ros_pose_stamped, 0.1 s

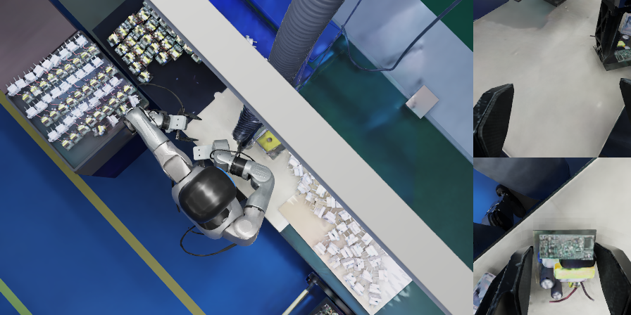R 121 107 17, -10 5 -99, 63 78 -3, 40. L 130 221 69, 55 -72 -42, -79 -61 0, 69. Camera 74 -35 1514, 6 6 -100, 72 -69 0
right_pose: {position: {x: 0.1214, y: 0.1068, z: 0.0174}, orientation: {x: -0.333, y: -0.941, z: -0.006, w: 0.055}}
right_gripper: {position: 0.0405}
left_pose: {position: {x: 0.1295, y: 0.2207, z: 0.0689}, orientation: {x: 0.754, y: -0.374, z: 0.485, w: 0.238}}
left_gripper: {position: 0.0691}

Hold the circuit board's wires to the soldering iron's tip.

right_pose: {position: {x: 0.1222, y: 0.1097, z: 0.0181}, orientation: {x: -0.331, y: -0.942, z: -0.012, w: 0.054}}
right_gripper: {position: 0.0297}
left_pose: {position: {x: 0.1217, y: 0.2294, z: 0.0627}, orientation: {x: 0.768, y: -0.374, z: 0.467, w: 0.229}}
left_gripper: {position: 0.0703}
